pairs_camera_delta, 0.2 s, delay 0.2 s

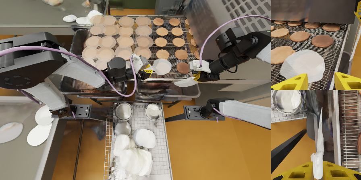R 314 -64 495, -28 32 90, 7 -93 35, 8. L 73 -112 505, 92 -29 28, 38 86 -34, 28. Camera 926, 0 -36 -93

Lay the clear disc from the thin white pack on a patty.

R: position x=+1 y=+3 z=+3 rotation rx=-1.1 ry=+0.7 rz=-0.5 grip=-4 | L: position x=+0 y=+0 z=+0 grip=+1
